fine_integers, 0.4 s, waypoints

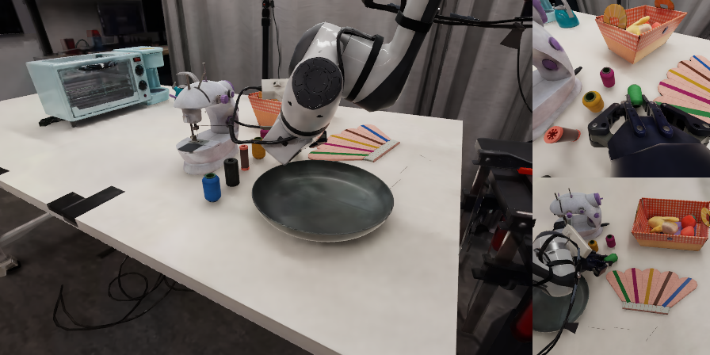R 606 -135 23, 33 -71 -62, -91 -43 1, 30. Camera 390 518 320, 36 -80 -49, -92 -39 -3
60607,-13532,2279,20824,-13187,10095,2971

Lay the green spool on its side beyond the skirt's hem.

60722,-13654,2155,20782,-13228,10145,552
